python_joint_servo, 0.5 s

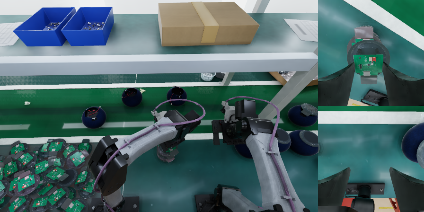R joints -10 63 62 -63 -4 -9, 219 -258 174, 43 0 -90, 1 -100 0, 86. L joints -54 100 86 -72 -24 -82, 229 -14 135, 38 19 -91, 49 -87 2, 57. Camera -83 44 799, 63 -2 -77, -3 -100 0
right.servo_j([-0.169, 1.102, 1.085, -1.107, -0.076, -0.155])
right.gripper.move(0.086)
left.servo_j([-0.936, 1.744, 1.509, -1.253, -0.426, -1.432])
left.gripper.move(0.057)

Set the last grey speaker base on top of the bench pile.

right.gripper.move(0.087)
left.servo_j([-0.919, 1.751, 1.481, -1.248, -0.433, -1.411])
left.gripper.move(0.043)
